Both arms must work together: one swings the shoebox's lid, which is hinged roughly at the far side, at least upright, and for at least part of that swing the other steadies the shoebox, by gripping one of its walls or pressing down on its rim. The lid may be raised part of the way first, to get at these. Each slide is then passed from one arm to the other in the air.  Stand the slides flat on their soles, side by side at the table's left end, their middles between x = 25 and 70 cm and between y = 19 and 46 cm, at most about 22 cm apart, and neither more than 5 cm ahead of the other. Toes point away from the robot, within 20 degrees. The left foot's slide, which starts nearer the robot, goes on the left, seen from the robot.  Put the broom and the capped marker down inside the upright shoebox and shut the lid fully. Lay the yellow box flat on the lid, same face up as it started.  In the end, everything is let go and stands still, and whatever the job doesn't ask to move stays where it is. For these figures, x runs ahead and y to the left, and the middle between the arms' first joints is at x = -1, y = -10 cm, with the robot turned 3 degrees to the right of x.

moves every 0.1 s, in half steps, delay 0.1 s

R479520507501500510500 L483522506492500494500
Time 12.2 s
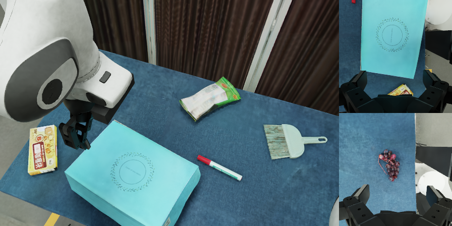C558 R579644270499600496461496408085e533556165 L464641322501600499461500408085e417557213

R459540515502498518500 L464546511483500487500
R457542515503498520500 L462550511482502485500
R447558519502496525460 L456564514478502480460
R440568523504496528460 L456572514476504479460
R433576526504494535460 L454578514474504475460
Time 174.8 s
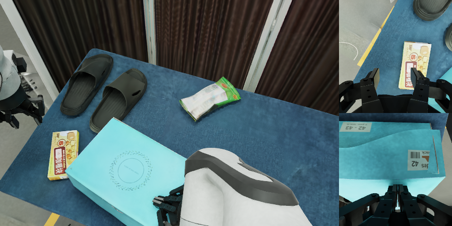C558 R493688300439570537448500414001e539551216 L405680347499600500597501523049e414551251

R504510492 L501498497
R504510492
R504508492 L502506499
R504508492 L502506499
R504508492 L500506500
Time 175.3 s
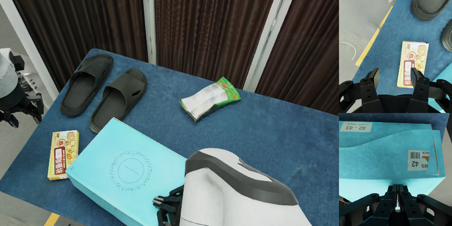C558 R493689300439570537449500414001e539551216 L405678347500600500597500523049e412551249

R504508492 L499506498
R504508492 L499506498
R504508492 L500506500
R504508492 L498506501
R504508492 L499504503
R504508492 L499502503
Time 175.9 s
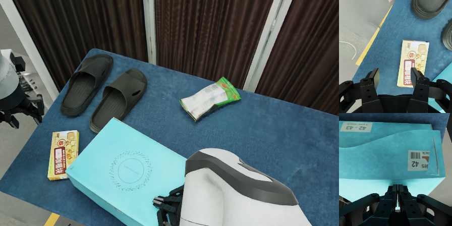C558 R493689300439570537449501414001e539551216 L405679347500600500597500523049e412551249

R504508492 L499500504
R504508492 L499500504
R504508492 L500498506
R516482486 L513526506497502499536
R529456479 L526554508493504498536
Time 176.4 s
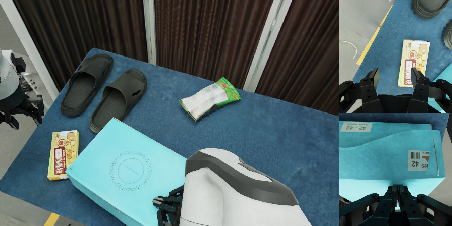C558 R493689300439570537449501414001e540551215 L405679347499600499597501523052e414551251

R534446477 L528562507491504499533
R553432483497502499540 L532576501492506496524
R566416494501504502540 L533584497495510491516
R576402505504506505540 L533590492496510489508
R562410508505506507540 L519572493499510492500
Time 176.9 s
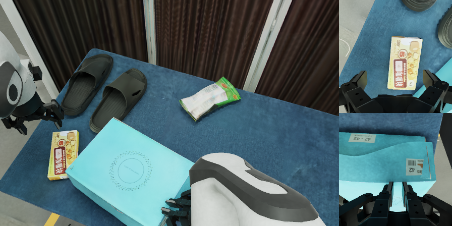C558 R501686296440573533451499413019e544550210 L414690346505600495598496521085e422551261

R563414510506506506540 L509556490504510492500
R558424507504506505540 L506538494509508490500
R554430508504506505540 L510528492512508485500
R548436510504504505533 L512522492514506485500
R539440509505504507524 L509516490512506485500
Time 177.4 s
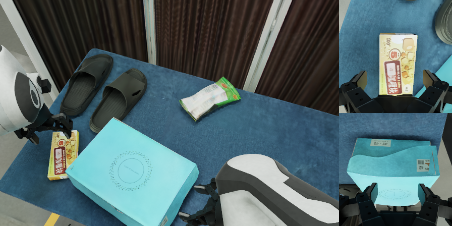C558 R513678297441573534450500413065e553549200 L417699345511599496598490517085e433552271

R526446508505504507515 L504512492509504490500
R522450507505504507505 L501508496508504493500
R517452507505502507500 L501506497508502493500
R518452509505502507500 L501504497508502493500
R519452510504504505500 L501504497506502494500
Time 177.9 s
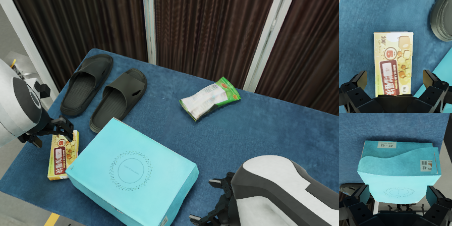C558 R519675298440573534450500413085e555549196 L419701344517599500597483515085e433552272

R520452510504504505500 L501506497507502495500
R518452509504504505500 L501506497507502495500
R515454507504504505500 L501506497507502495500
R511458507504504505500 L499504496505502496500
R506460506504502505500
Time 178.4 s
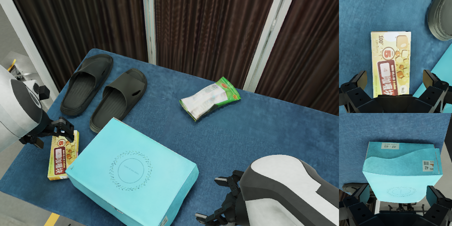C558 R521674298441573534450500413085e556549194 L419702343519598501597481514085e434553272

R505462507502502506500
R505462507502502506500
R505462507504504505500
R503464509504504505500
R500472506504502505500
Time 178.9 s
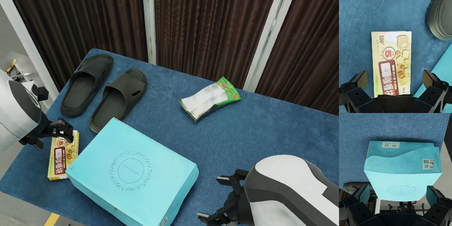C558 R522671299440572535449500414085e557549192 L419702343520598502597480513085e434553272

R498484501
R497496497
R499504496
R497508497
R500506500
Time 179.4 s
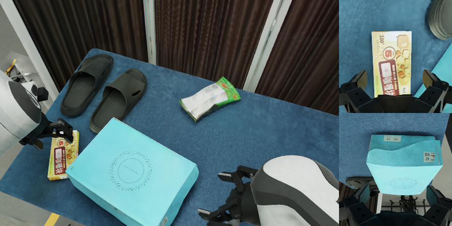C558 R522668299439570536449500414085e558550189 L419702343520598503597480513085e433553272

R501506502
R501504504
R501504504
R501504504
R501504504
R501504504
R501502504
R501502504
R502500506
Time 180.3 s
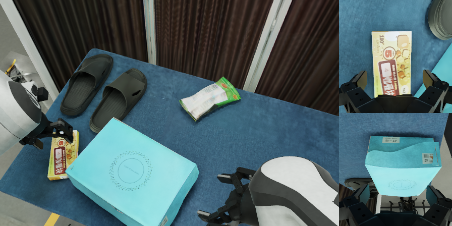C558 R522669298439571536449499414085e558550189 L419702343520598503597480513085e433553272

R500498506
R499498504
R499498504
hold
hold
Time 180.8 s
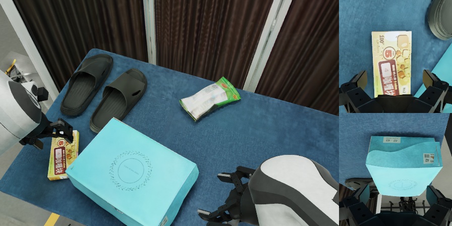C558 R522669299439571536449500414085e558550190 L419702343520598503597480513085e434553273

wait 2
L502520499
L501536497
L497542497
L490550495496502506500
L485550499496504508500
L485546505496504508500
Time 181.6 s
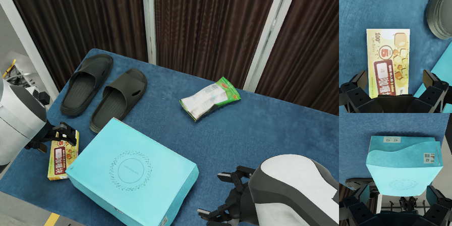C558 R522669299439571536449499414085e558550190 L421706342523597505596476514085e437554276

L486538507496504508500
L486534509498502505500
L487532511498502505500
L489532510
L489532510498504505500
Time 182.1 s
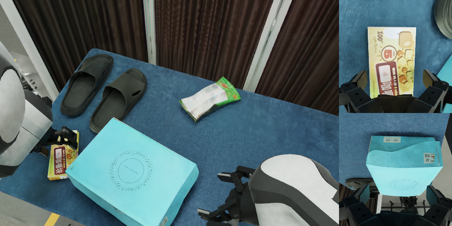C558 R522669299439571536449499414085e558550190 L420710342522597504596477514085e441557281

L491530510498504505500
L490526508498504505500
L490522508
L490518508
L491514510
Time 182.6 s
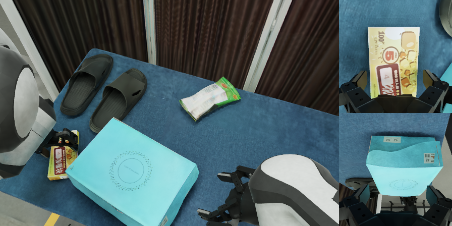C558 R522669299439571536449500414085e558550190 L420713342522598504597478514085e442558284

L493514509
L493514509
L494512506
L495510504
L496506501
